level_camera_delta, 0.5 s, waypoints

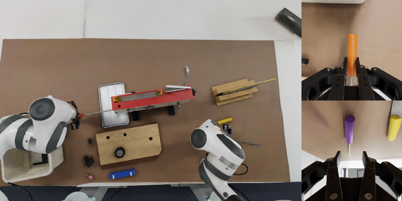R 428 815 -88, 71 69 -9, 12 0 99, 47. L -346 813 28, -11 99 -2, -21 0 98, 18. Camera 885, 2 99 13, 100 -3 0

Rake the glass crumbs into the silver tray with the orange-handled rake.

R500500500500500500501 L495500514500499500482
